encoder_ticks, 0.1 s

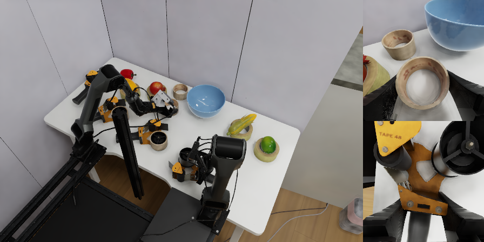R joints 20 87 -20 39 26 -110, 145 -184 34, -3 31 -95, 100 10 0, 55. L joints -24 123 -44 -2 -43 1, 424 124 38, 78 -33 -53, -38 -92 1, 83. Camera -435 -399 1144, 56 30 -77, 48 -88 1
2276,3042,1824,2488,2346,791,55,1775,3445,1550,2021,1554,2060,83

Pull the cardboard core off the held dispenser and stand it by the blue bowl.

2276,3042,1824,2489,2346,791,30,1775,3449,1557,2034,1540,2058,66
